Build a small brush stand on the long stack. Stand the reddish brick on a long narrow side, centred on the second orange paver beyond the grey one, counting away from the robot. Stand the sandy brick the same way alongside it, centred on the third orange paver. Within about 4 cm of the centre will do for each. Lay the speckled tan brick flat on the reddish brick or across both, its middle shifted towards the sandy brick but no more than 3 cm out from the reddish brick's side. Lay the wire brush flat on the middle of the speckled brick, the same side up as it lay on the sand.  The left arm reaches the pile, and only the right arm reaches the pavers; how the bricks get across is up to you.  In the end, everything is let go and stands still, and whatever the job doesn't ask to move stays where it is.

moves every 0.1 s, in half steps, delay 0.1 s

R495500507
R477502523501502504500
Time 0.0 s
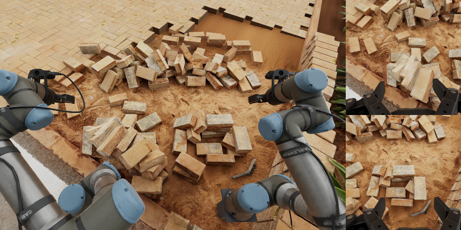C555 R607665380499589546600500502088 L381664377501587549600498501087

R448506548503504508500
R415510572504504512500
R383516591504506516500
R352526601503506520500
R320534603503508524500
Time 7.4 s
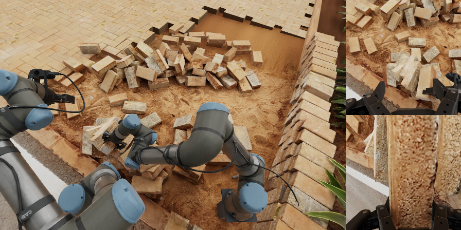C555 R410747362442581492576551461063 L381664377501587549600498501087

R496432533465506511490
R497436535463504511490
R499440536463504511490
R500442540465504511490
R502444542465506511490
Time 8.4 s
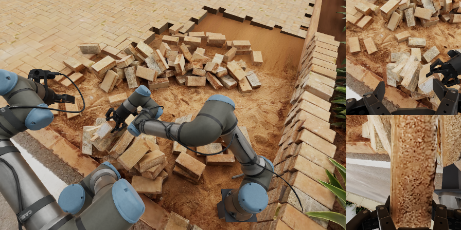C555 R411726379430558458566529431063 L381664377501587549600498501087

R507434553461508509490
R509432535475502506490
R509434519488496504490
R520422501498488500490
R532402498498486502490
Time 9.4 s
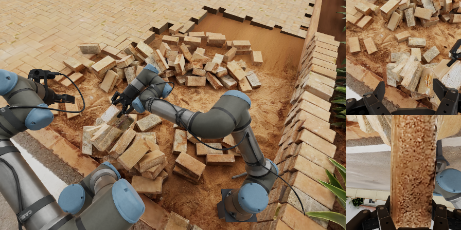C555 R430695383438545436574509434063 L381664377501587549600498501087

R603414474498486502490
R603416472496488501490
R603418474496488501490
R601418474498488500490
R601418474498488502490
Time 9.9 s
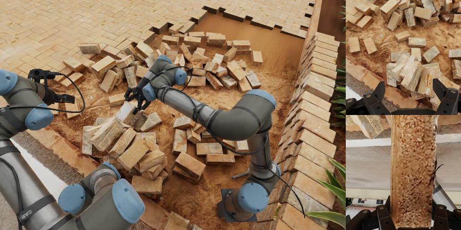C555 R454680376446544428581506442063 L381664377501587549600498501087

R601418474498488502490
R603418474498488500490
R603420474498488500490
R603420474498488500490
R603422474498488500490
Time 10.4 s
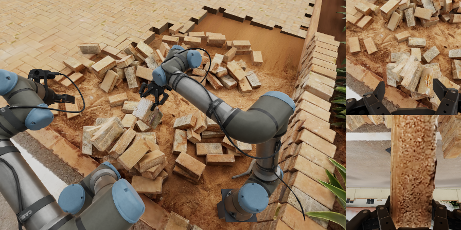C555 R478665370454543422587503451063 L381664377501587549600498501087

R603422474498488500490
R603424474498488500490
R601426474498488500490
R599428474498490500490
R595432475498490498490
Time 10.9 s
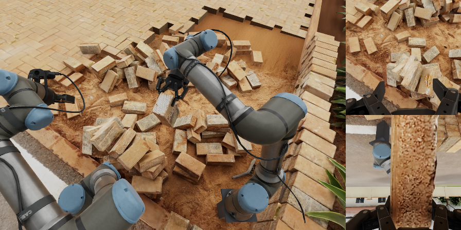C555 R498651365462541417591500459063 L381664377501587549600498501087

R572446480500492500490
R548462485
R523480493
R511486494
R504490497
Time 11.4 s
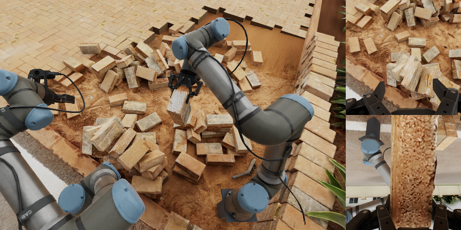C555 R511643362467541415593499463063 L381664377501587549600498501087

R502490498
R502492498
R502492498
R502492498
R502494498
R502494498
R502496498
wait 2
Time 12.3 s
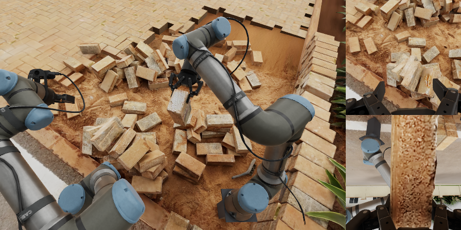C555 R511642361466541415593500463063 L381664377501587549600498501087

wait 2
R503500506
R515506520500504500490
R534512540500510500490
R555522563500518498490
R576530580500524498490
R600536593502530498490
R623542600502534498490
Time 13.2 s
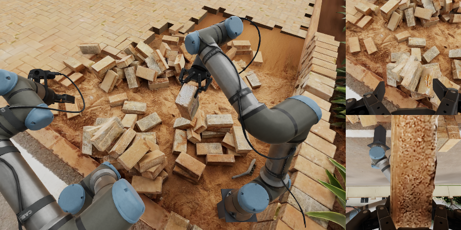C555 R525646376454542422586500449063 L381664377501587549600498501087

R645546603502538498490
R669550602502542498490
R693554595504544497490
R715558581504548497490
R733562563502550498490
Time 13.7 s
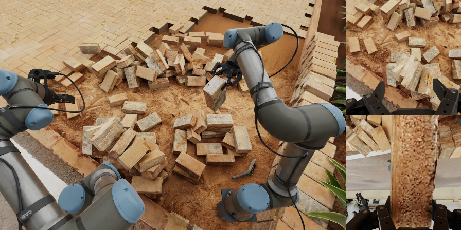C555 R565657398431545443564501423063 L381664377501587549600498501087

R750564542501552496490
R757564517501552496490
R765566490501554496490
R763566460501556496490
R759566432501556496490
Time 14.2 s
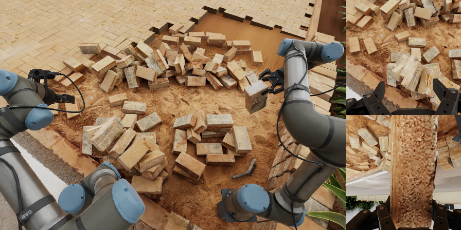C555 R618670401416547474530501405063 L381664377501587549600498501087

R749566405499554496490
R732566383499552496490
R715564363499552496490
R691560348499550496490
R669558337497548496490
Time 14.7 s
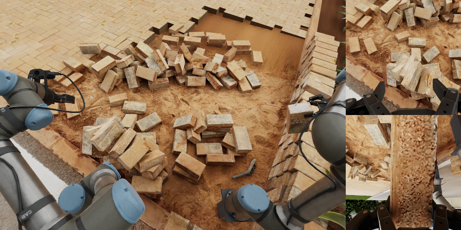C555 R677685373415551516483502401063 L381664377501587549600498501087

R643556337498544498490
R619552340498540498490
R598546347498536498490
R577540358498532498490
R558534377498528498490
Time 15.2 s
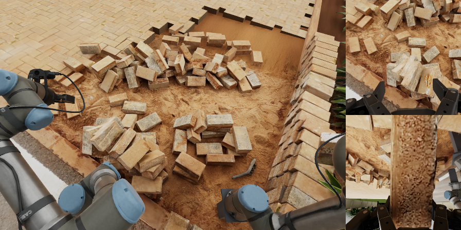C555 R703695340425553539455502411063 L381664377501587549600498501087

R541530400500522500490
R526522428500516500490
R516514455500510500490
R507508481
R501504494
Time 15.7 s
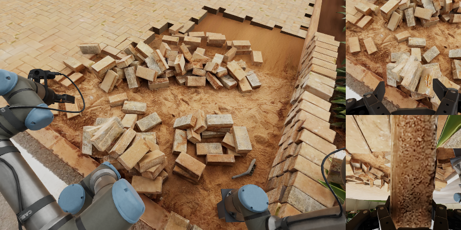C555 R710700322432554549443502418063 L381664377501587549600498501087

hold
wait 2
R504514497495498497490
R509524495493498493490
R511532492492498489490
R511530492492500489490
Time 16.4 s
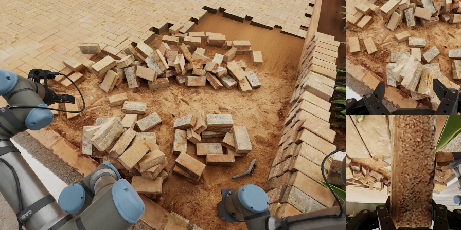C555 R712703320433557548443501418063 L381664377501587549600498501087

R509528493492500489490
R508520497495500491490
R495514505492498489490
R484510514490498487490
R474510518488498484490
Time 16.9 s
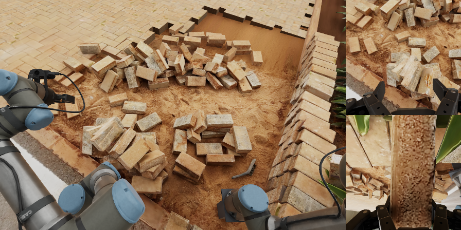C555 R712709320438566543443501418063 L381664377501587549600498501087

R476512519490500483490
R482510515492500487490
R484510514490500487490
R482514515490500485490
R478518517488500484490
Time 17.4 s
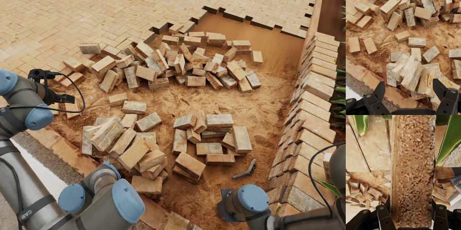C555 R708711323446575538443501418063 L381664377501587549600498501087

R478516517488498484490
R484512512490498489490
R484514512490498487490
R484516512490500487490
R480522517487500482490
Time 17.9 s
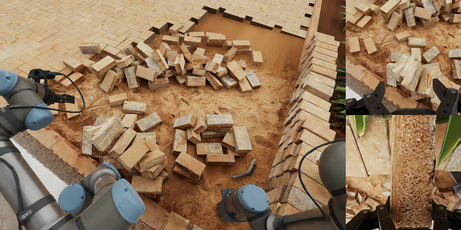C555 R703714327455584531444500417063 L381664377501587549600498501087

R480522515488500484490
R487516510490500487490
R489518510490498487490
R487520510490500485490
R482526513488498484490
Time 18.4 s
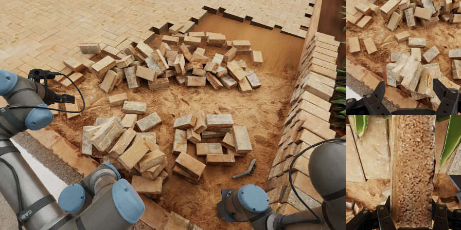C555 R699718330465591524444500417063 L381664377501587549600498501087

R486526512488500484490
R491520507490500487490
R493520507490500487490
R491524507488500486490
R487530510485498482490
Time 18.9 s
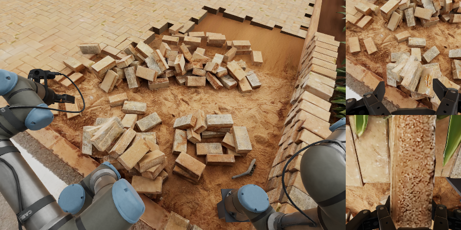C555 R696722332474595517444500417063 L381664377501587549600498501087

R487530508487500482490
R493522505490500487490
R493522505490500487490
R493526505488500486490
R489532508488500484490
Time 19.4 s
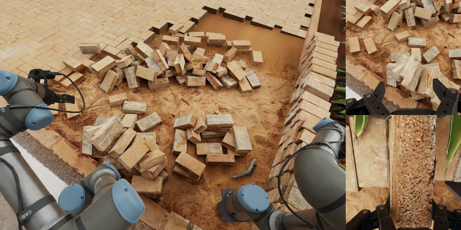C555 R693727334485599509444499417063 L381664377501587549600498501087

R491528507488500486490
R493528505488498486490
R493528505488500484490
R495524505490500485490
R497520505492500487490
